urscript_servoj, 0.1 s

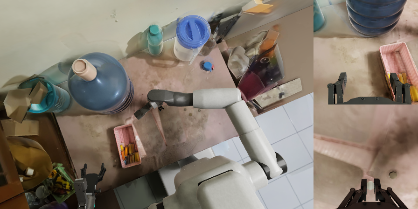R joints 79 0 -99 -65 8 49 70, 422 48 38, 0 0 -100, 97 25 0, 12. L joints 75 32 -84 -127 -53 33 -52, 259 438 255, 76 -29 -59, -37 -93 -1, 72. Camera 302 96 1226, 10 -4 -99, -40 -92 -1
servoj([1.3837, -0.0048, -1.7310, -1.1345, 0.1428, 0.8629, 1.2189]) # right
rq_move(212) # right
servoj([1.3047, 0.5613, -1.4581, -2.2142, -0.9241, 0.5846, -0.9111]) # left
rq_move(0) # left

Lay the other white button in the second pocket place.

servoj([1.3754, 0.0906, -1.7293, -1.3248, 0.1413, 0.9402, 1.1818]) # right
rq_move(255) # right
